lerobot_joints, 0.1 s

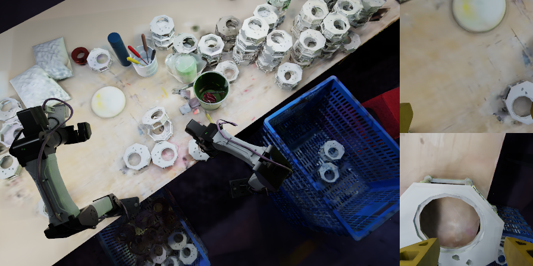R joints 45 89 59 -59 3 95, 194 -133 70, 6 -2 -100, -77 -63 -3, 52. L joints 13 78 98 -83 6 12, 279 358 302, 46 1 -89, -1 -100 -1, 94. Camera -43 -60 1133, 28 -4 -96, -15 -99 0
{"right_j1.pos": 44.5, "right_j2.pos": 88.7, "right_j3.pos": 58.9, "right_j4.pos": -58.7, "right_j5.pos": 3.1, "right_j6.pos": 95.1, "right_grip.pos": 55, "left_j1.pos": 12.9, "left_j2.pos": 78.0, "left_j3.pos": 98.4, "left_j4.pos": -83.3, "left_j5.pos": 5.6, "left_j6.pos": 12.2, "left_grip.pos": 100}

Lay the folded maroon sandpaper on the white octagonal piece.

{"right_j1.pos": 45.4, "right_j2.pos": 92.6, "right_j3.pos": 66.2, "right_j4.pos": -55.6, "right_j5.pos": 14.2, "right_j6.pos": 72.3, "right_grip.pos": 63, "left_j1.pos": 12.9, "left_j2.pos": 78.0, "left_j3.pos": 98.4, "left_j4.pos": -83.3, "left_j5.pos": 5.6, "left_j6.pos": 12.2, "left_grip.pos": 100}
